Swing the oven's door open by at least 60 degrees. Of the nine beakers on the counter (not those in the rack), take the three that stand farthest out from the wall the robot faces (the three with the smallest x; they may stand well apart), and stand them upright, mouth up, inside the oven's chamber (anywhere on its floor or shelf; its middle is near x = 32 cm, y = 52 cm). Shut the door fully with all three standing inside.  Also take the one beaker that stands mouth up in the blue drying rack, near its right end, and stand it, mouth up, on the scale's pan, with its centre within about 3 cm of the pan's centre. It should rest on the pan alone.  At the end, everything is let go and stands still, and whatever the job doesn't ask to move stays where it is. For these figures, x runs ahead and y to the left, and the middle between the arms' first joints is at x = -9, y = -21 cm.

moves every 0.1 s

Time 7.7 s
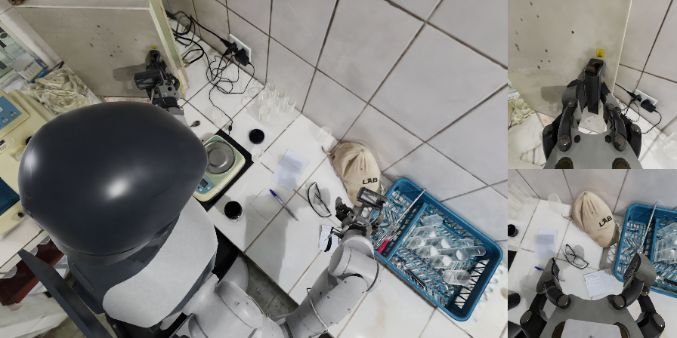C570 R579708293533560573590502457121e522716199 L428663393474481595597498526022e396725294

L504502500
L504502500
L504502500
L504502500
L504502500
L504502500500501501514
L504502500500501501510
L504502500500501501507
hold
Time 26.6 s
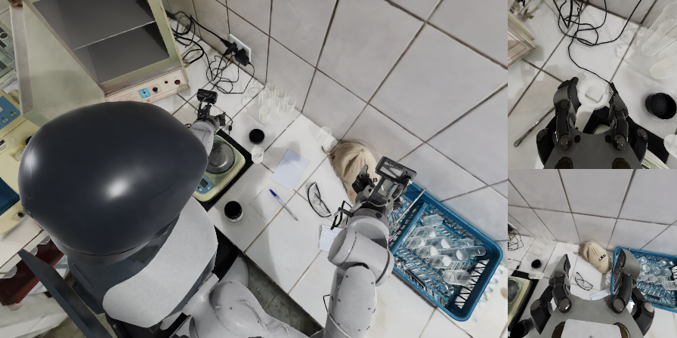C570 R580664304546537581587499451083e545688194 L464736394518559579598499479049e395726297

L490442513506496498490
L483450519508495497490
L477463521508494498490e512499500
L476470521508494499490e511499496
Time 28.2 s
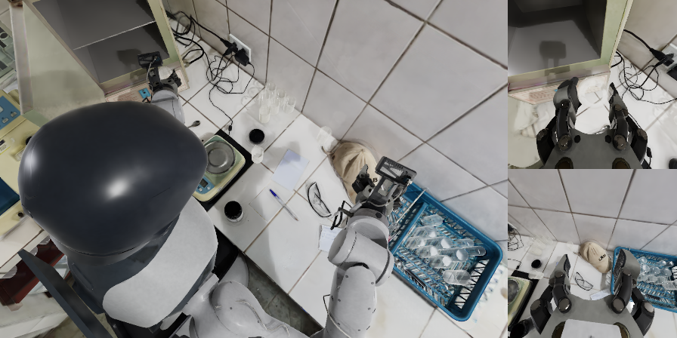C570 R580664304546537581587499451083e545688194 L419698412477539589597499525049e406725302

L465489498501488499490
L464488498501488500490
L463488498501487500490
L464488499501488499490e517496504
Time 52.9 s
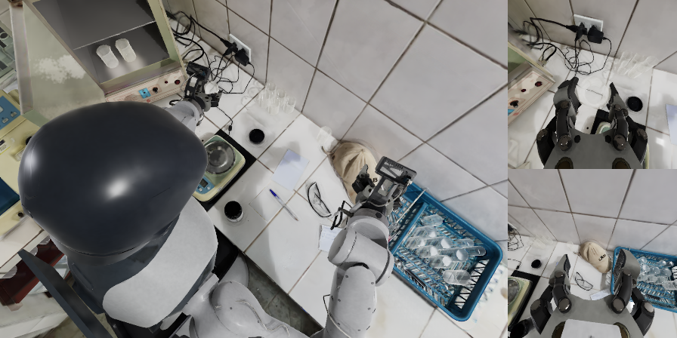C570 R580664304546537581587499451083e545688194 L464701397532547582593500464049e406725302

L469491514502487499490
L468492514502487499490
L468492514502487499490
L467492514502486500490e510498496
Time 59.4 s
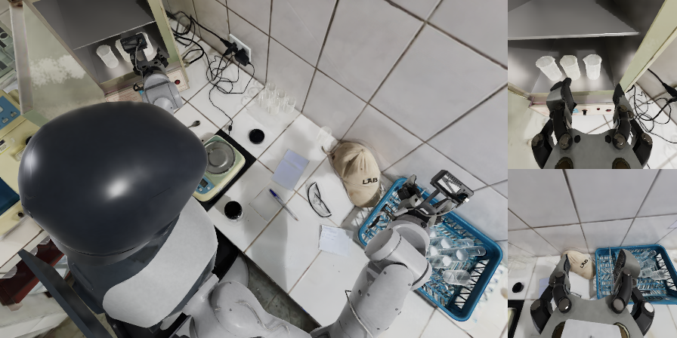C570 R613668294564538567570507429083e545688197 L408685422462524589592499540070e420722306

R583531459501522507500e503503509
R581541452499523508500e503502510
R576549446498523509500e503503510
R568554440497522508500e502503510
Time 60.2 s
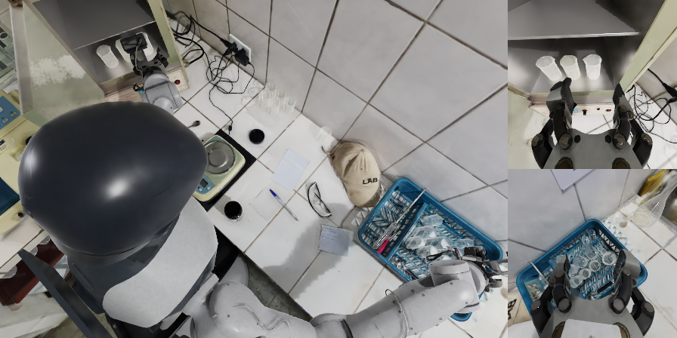C570 R663706251580557519519507402083e547690204 L408685422462524589592499540070e420722306

R517549453494513506500e502501508
R510541462495510506500e502501507
R506530472496507505500e502500506
R503517485498504503500e501500504
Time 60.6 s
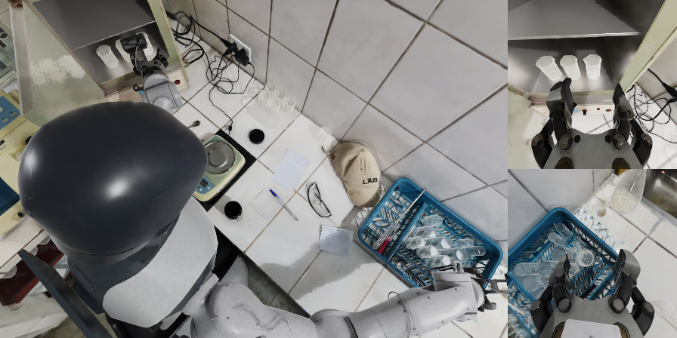C570 R668722233577564501502499400083e548690206 L408685422462524589592499540070e420722306

R500507495e500501502
hold
hold
R500501502
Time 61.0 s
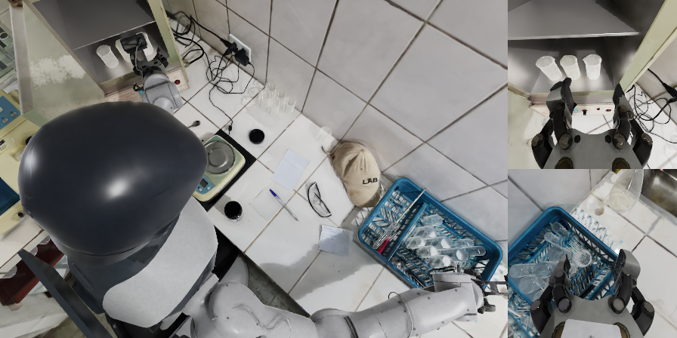C570 R668723233577564500501499400083e548690207 L408685422462524589592499540070e420722306

R500501502
hold
hold
hold
R501510502500500500460
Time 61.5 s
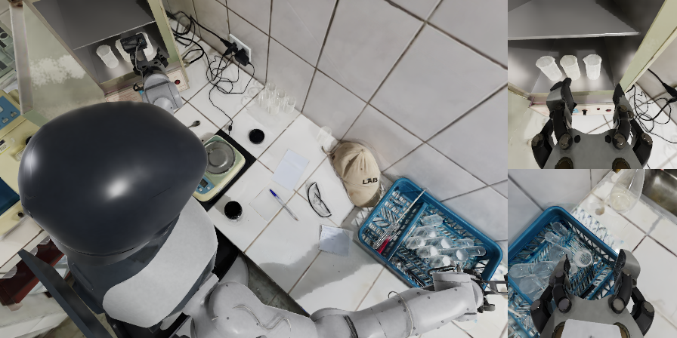C570 R668724233577564501501499400077e548691207 L408685422462524589592499540070e420722306

R503519503500500500460
R502524504500500500466
R501520503500500500485
R500513502500500501495
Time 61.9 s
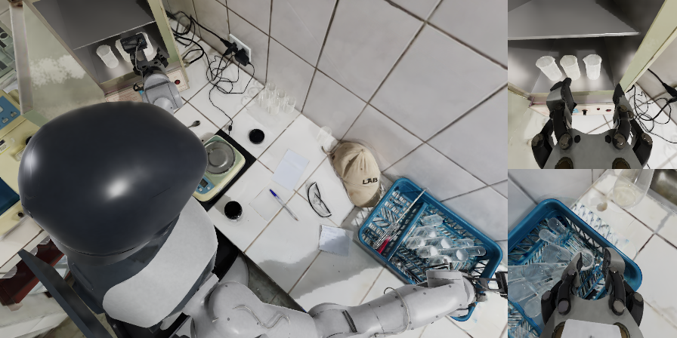C570 R669732234577564501501499400037e547692210 L408685422462524589592499540070e420722306

R500511500
R501509500
R500509500
R500506501
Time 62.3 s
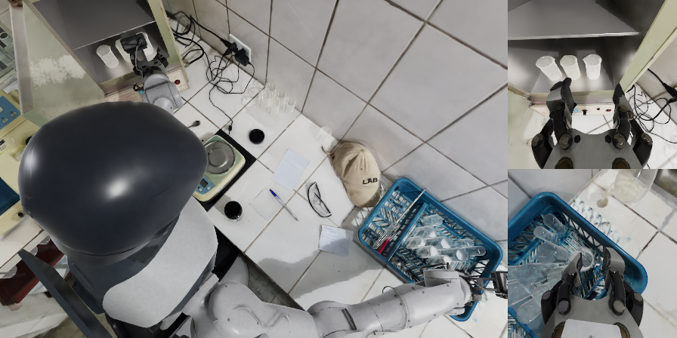C570 R669735234577564500501499400036e547693211 L408685422462524589592499540070e420722306

R500505501
R500506500
R500506500
R500507500
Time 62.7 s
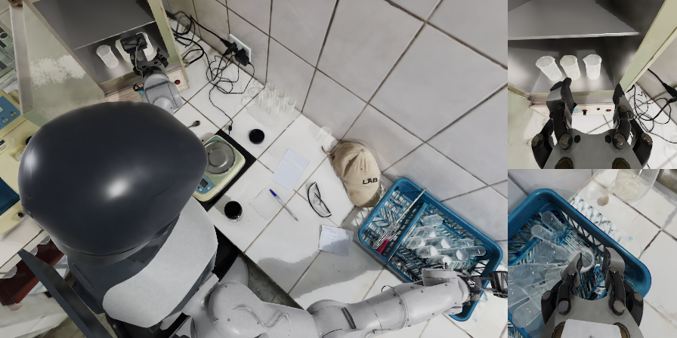C570 R669737234577564500501499400036e547693211 L408685422462524589592499540070e420722306

R500507500
R500504500500500500464
R500501500500500500464
R500500500500500500479
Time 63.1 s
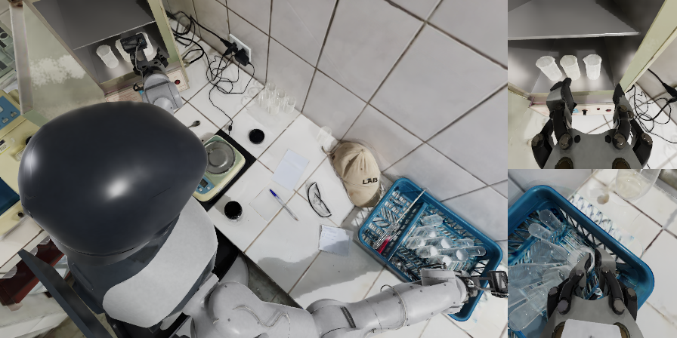C570 R669738234577564500501499400006e547693212 L408685422462524589592499540070e420722306

R500500500500500500495
R500500500500500500495
R500500500500500500495
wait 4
R500488499
R500475499
R502464497
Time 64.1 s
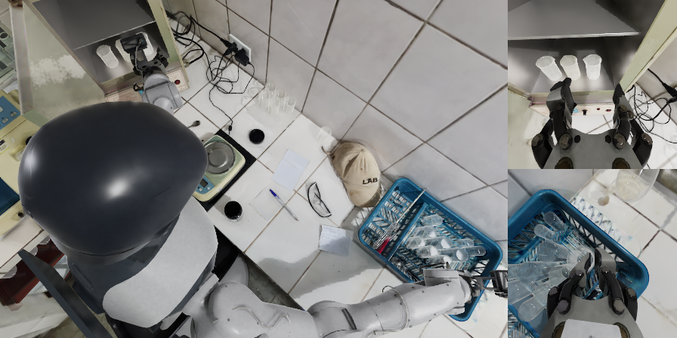C570 R669733235576565501502499400006e547692210 L408685422462524589592499540070e420722306

R502460497
R500457496500500498495
R498455496
R489451495500498497495
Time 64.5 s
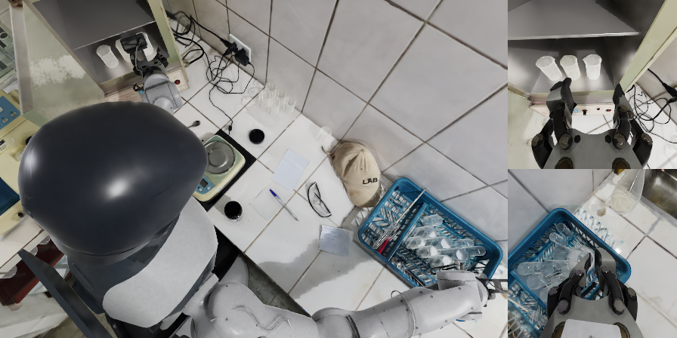C570 R667717234576565502503500400006e548689206 L408685422462524589592499540070e420722306

R481448495500496495495
R475447493499496495495
R473449492498496495495
R478456494499497495495
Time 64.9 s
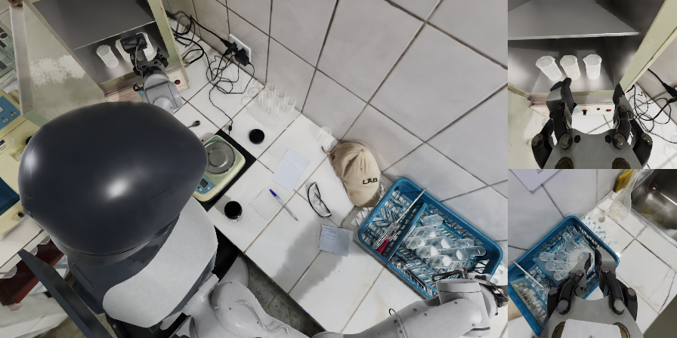C570 R657698233580560507508500400006e545686194 L408685422462524589592499540070e420722306

R482465494499497497495
R490482497
R498492497
hold
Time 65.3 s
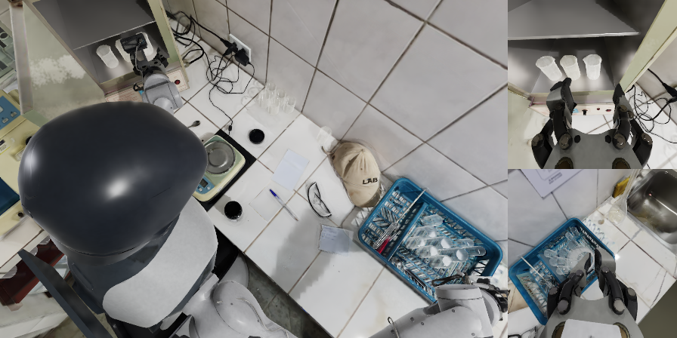C570 R654692232580559508511499401006e544684189 L408685422462524589592499540070e420722306

hold
hold
hold
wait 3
R498503507500499500495e500502501
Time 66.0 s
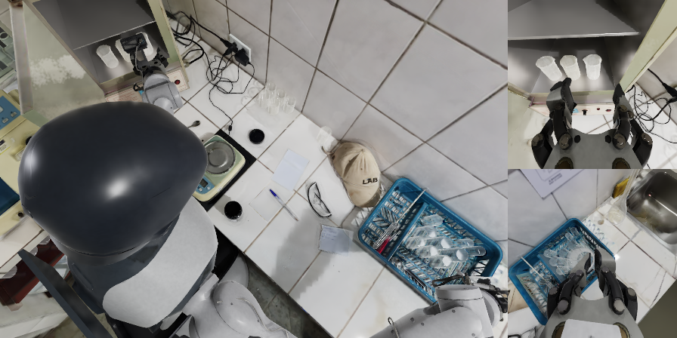C570 R654691232581559508511499401006e544684190 L408685422462524589592499540070e420722306

R493513526500494501495e500506506
R484526553500488504495e501512512
R471538581500481506495e502517519
R456541605500475507495e502521526
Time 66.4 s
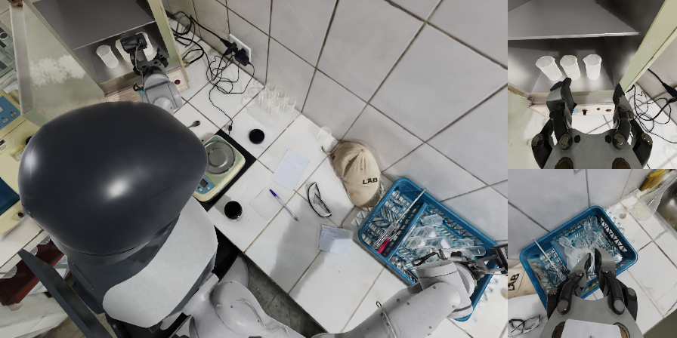C570 R645702255574563523531499405006e544688195 L408685422462524589592499540070e420722306

R437542624501470507495e502523532
R416537638502465507495e501523538
R444520585502478504495e500514525
R429513587502475503495e500513528
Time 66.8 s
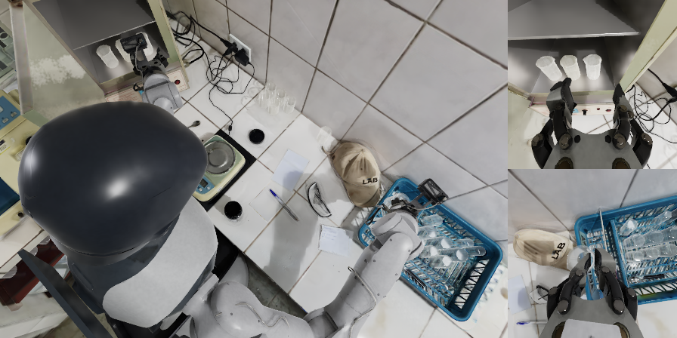C570 R620714295556568547562504422006e544695205 L408685422462524589592499540070e420722306

R391510614503464502495e500514540
R412509586502473503495e499511531
R403500575503473501495e498508533
R364493586504462500495e497507543
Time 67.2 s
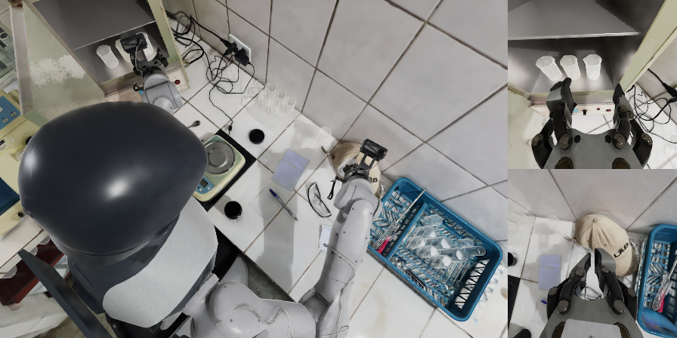C570 R577717333526567569591507459006e544699219 L408685422462524589592499540070e420722306

R392496563502471501495e497506534
R393490546503472499495e497502534
R360486544504463498495e495500541
R392490529502473499495e495501531
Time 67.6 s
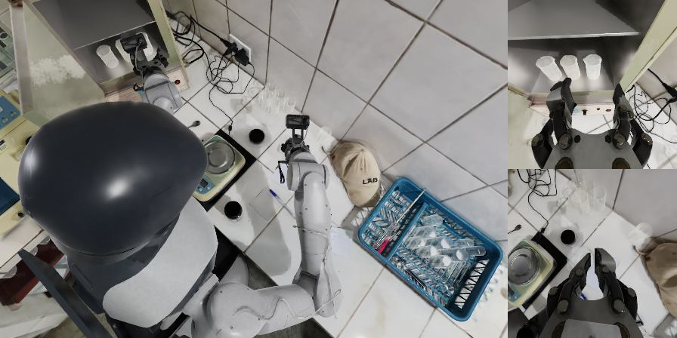C570 R532715351495565576600507501006e542701232 L408685422462524589592499540070e420722306

R403489514502476498495e495498530
R382489506503469496495e493496534
R366489495503464496495e491495538
R396492487502471496495e492494531
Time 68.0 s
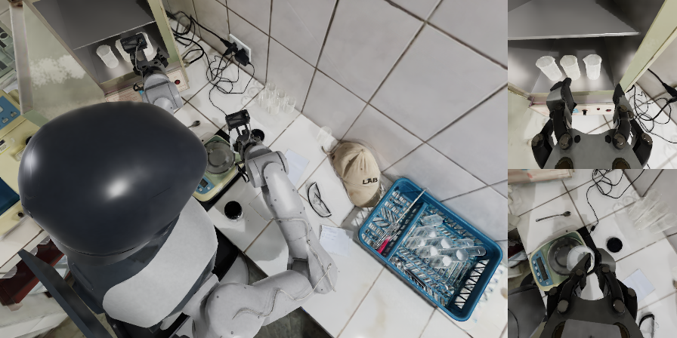C570 R484711351465564568590502544006e540700246 L408685422462524589592499540070e420722306

R425495485502479497495e494494523
R456497489501488498495e496496514
R482498495501495499495e498498506
R495498500
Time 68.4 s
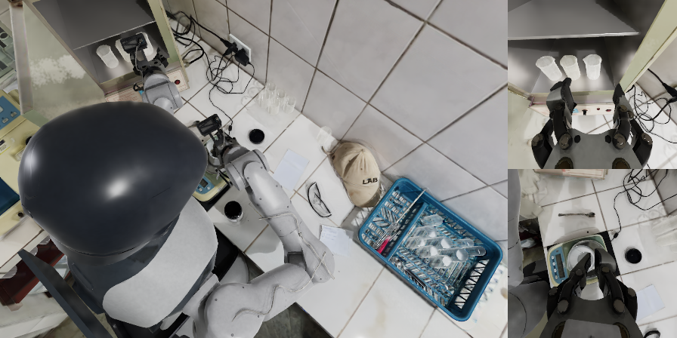C570 R469711348457564563582499557006e538698251 L408685422462524589592499540070e420722306

R498499501
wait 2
R499508501
R499518501
R500523499
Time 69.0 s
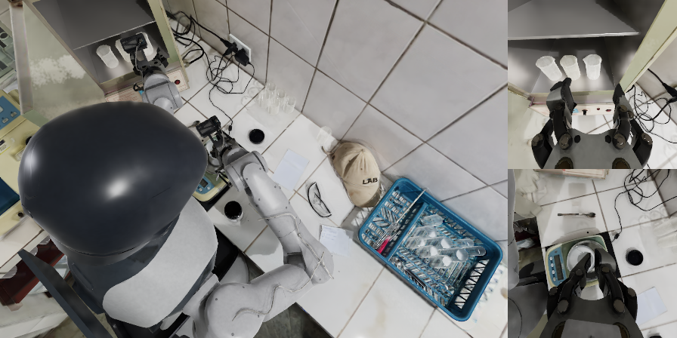C570 R468714348456563564582498557006e538700250 L408685422462524589592499540070e420722306

R501520498
R502516499
R501511499
R501509500
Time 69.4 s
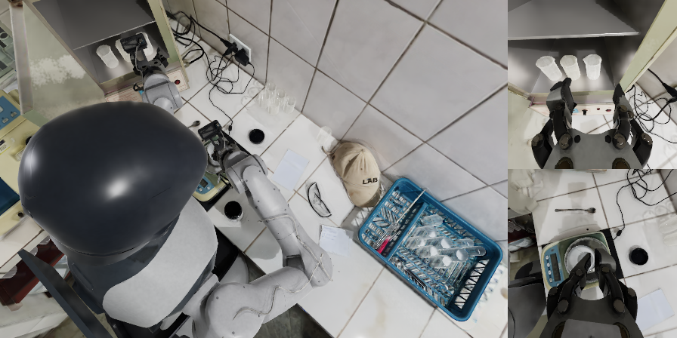C570 R468719348456564564582499557006e537701248 L408685422462524589592499540070e420722306

R501508500
R501509499
R501508499
R501508500
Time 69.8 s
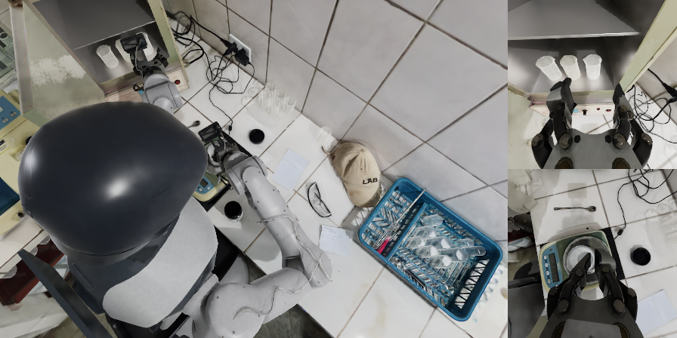C570 R468721348456564564582499557006e537702247 L408685422462524589592499540070e420722306

R502508500
R501508499
R501505499
R501504499
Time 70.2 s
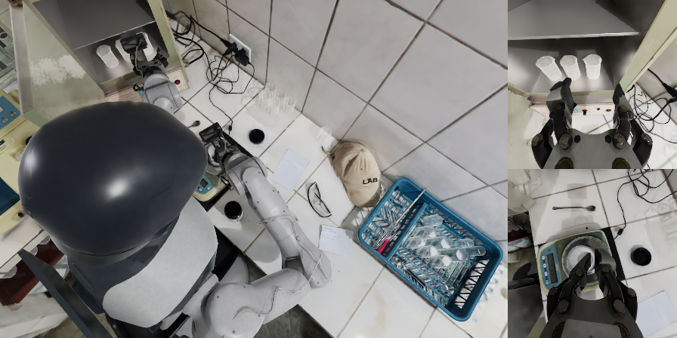C570 R469723348456563564582498557006e537703246 L408685422462524589592499540070e420722306

R501504499
R501504499
R501504499
R501504499
R501504499
R501503499
R501503499499500500528
R501503499499500500528
R500502499499500500520
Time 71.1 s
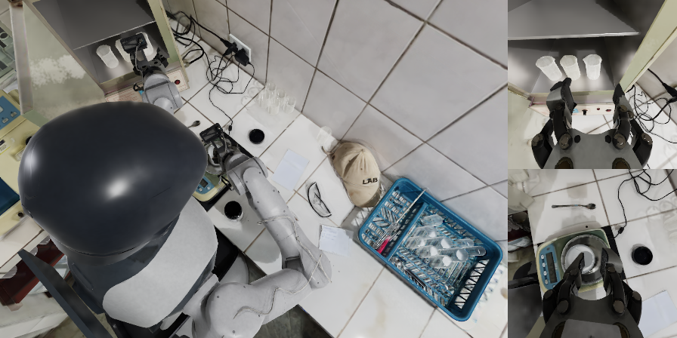C570 R469724348457564563582499557031e537703246 L408685422462524589592499540070e420722306

hold
hold
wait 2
R500488501
R500477501
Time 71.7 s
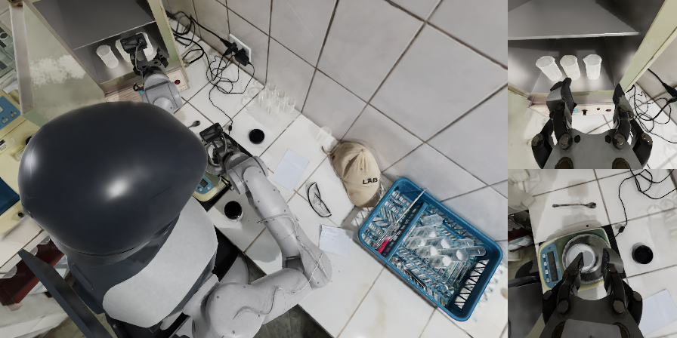C570 R469722347456565562582500557033e537702247 L408685422462524589592499540070e420722306

R498464501503499501505
R496459499505497503505
R494452496509494507515
R493447493512492510513
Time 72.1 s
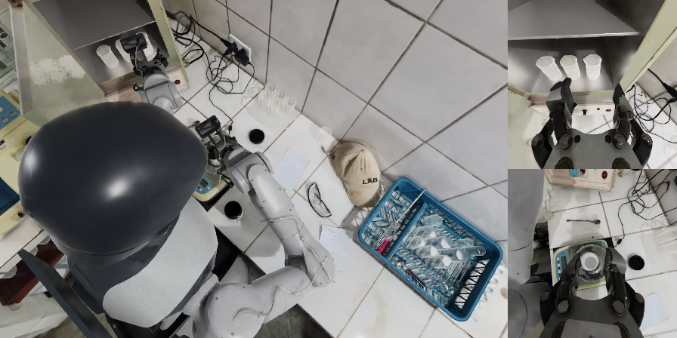C570 R466705346447555564578501563045e539700248 L408685422462524589592499540070e420722306

R494447492513492511520
R493448492513492511514
R489448492512492510518
R485448491511492510512
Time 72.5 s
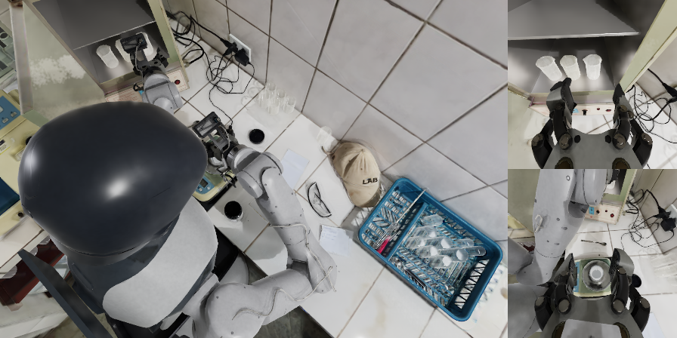C570 R461683343432534565569501572068e539699247 L408685422462524589592499540070e420722306

R477448490510491509513
R471450489509491508508
R465454488508491507508
R462459488506492506500
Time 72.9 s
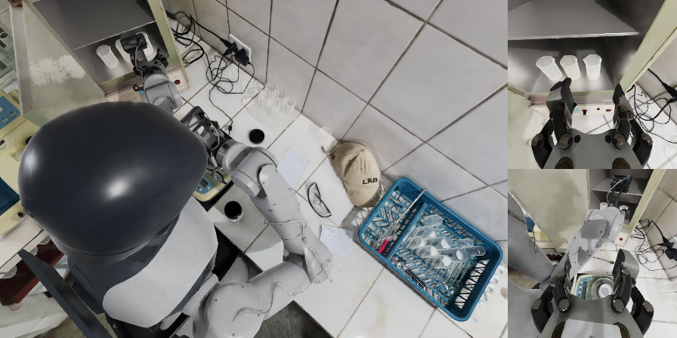C570 R451667340422521559561500579080e537699252 L408685422462524589592499540070e420722306

R465467490504493504500
R468474491503494503500
R470478492502495502500
R469479492502495502500
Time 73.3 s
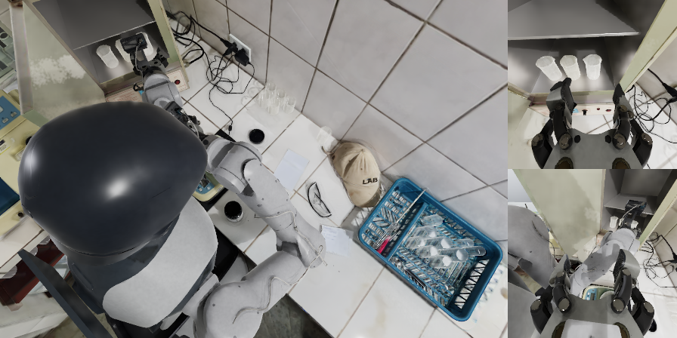C570 R437655336416514553554500584082e532696263 L408685422462524589592499540070e420722306

R469479492502495502500
R470479492502495502500
R470479492502495502500
R470479491501495502500
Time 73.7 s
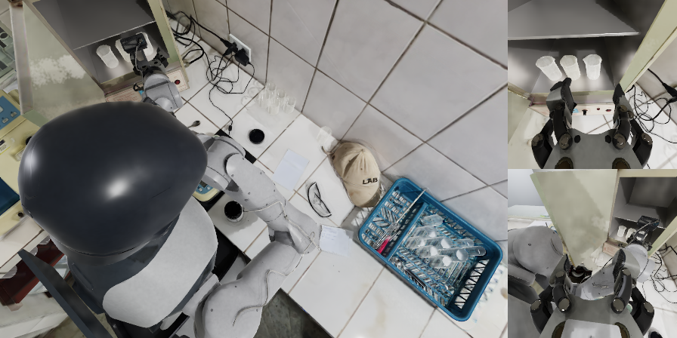C570 R426648333413511549549500587082e527692270 L408685422462524589592499540070e420722306

R470479491501495502500
R470479492502495501500
R469479492502495502500
R469479491502495502500
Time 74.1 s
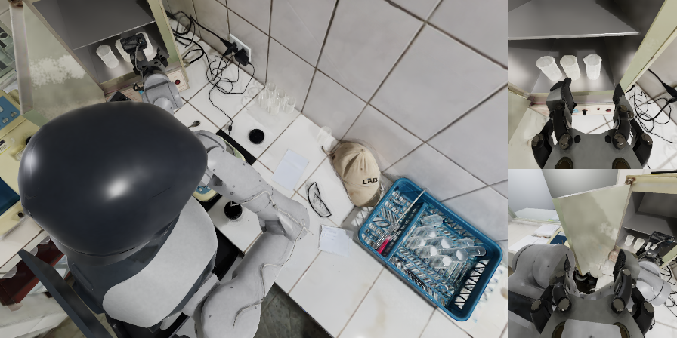C570 R413639330410508542542499591082e520687279 L408685422462524589592499540070e420722306

R470480491501495502500
R470479492501495502500
R469480493502496502500
R469482493502496501500e489475514
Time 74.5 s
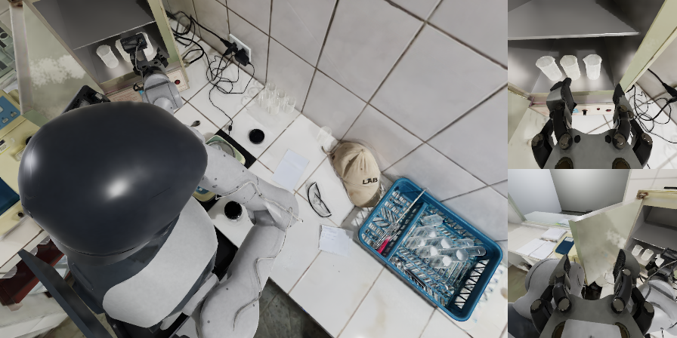C570 R401631327407504537537499593082e513681285 L408685422462524589592499540070e420722306

R480490495e500477508
R483495500
R481496502500499500500
R480495500
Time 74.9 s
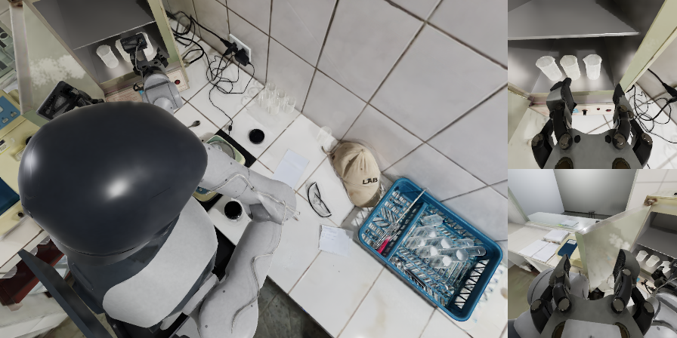C570 R394628327406504535535499594082e510674288 L408685422462524589592499540070e420722306

R486496500e501482503
R488497501e506479502
R491501504
R492501504
